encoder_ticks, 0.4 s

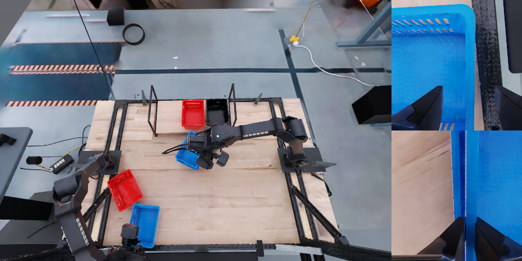R joints 1 117 96 -58 6 -62, 18 -22 102, 9 19 -98, 46 86 21, 5. L joints -67 123 99 -68 -18 -60, -351 254 72, 17 -28 -95, -97 11 -21, 34. Camera -258 14 916, 44 0 -90, -1 -100 -1
2054,3374,3143,1388,2116,1338,5,1281,3451,3173,1277,1841,1368,34

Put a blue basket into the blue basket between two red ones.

2054,3382,3108,1432,2116,1334,24,1282,3462,3159,1300,1842,1370,0
